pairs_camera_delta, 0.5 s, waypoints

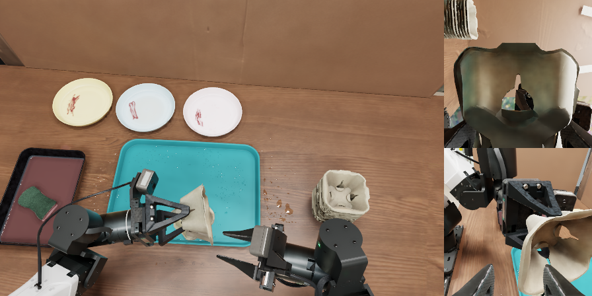R 8 167 543, -95 -16 27, 25 -89 38, 37. L -67 128 592, 99 -15 1, -6 -48 -87, 61. Camera 847, 2 -47 -88

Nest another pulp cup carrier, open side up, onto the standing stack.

R: position x=-28 y=-5 z=+26 rotation rx=-3.9 ry=+2.5 rz=+2.4 grip=+1 | L: rotation rx=+0.0 ry=-0.1 rz=-0.1 grip=-40
